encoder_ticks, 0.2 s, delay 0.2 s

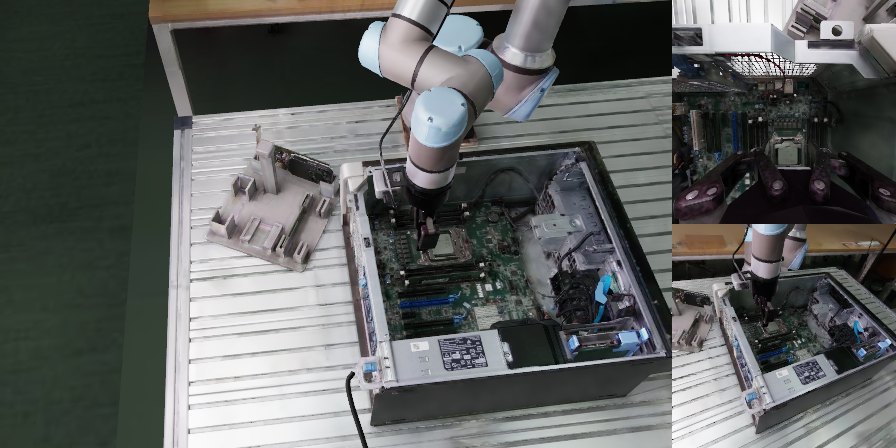R joints 49 -102 139 -127 -90 -130, 336 -109 90, -1 1 -100, -100 1 1, 66. Camera 943 -330 1055, -55 6 -83, 11 99 0
2611,891,3626,605,1027,572,66

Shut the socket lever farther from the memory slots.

2687,908,3672,540,1027,647,65
